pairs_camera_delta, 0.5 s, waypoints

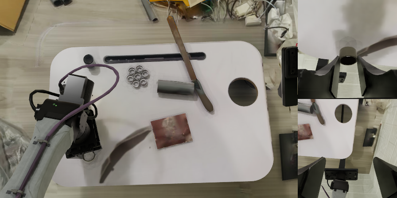R 296 -24 657, -6 -22 97, 99 -12 4, 87. L -155 133 876, -1 27 96, 97 -25 8, 32. Camera 930, 0 -26 -97

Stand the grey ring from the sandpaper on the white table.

R: position x=+0 y=+0 z=+0 | L: position x=-6 y=+5 z=+19 rotation rx=+1.2 ry=+0.5 rz=+1.1 grip=-12
